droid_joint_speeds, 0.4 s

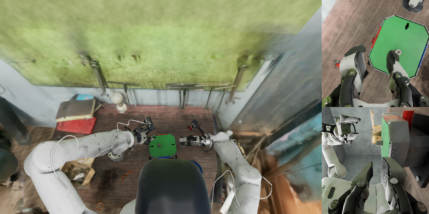R joints -24 -54 -5 -43 84 -34 79, 454 -117 120, 1 100 -3, 0 -3 -100, 14. L joints -31 -54 51 -107 -8 -1 1, 463 51 189, 40 -65 -64, -87 -50 -3, 33. Camera 78 20 1211, 49 -1 -87, 1 -100 2

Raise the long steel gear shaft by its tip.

[0.00, 0.00, 0.00, 0.00, 0.00, 0.00, 0.00, 0.89, 0.06, -0.19, 0.00, 0.20, 0.21, -0.45, 0.00, 0.72]
